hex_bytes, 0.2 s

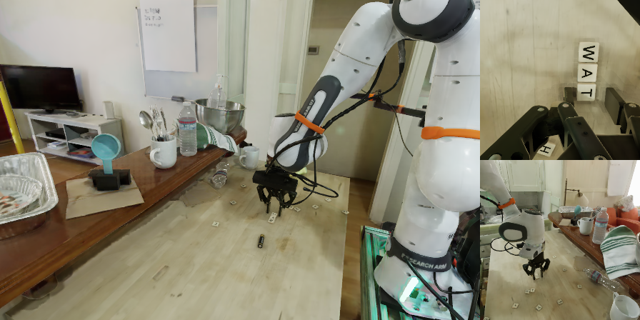R 143 511 761, 0 100 0, -92 0 39, 39. Camera 525, 2 39 92, 100 -4 0

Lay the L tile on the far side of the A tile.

7FC80374D800800800911
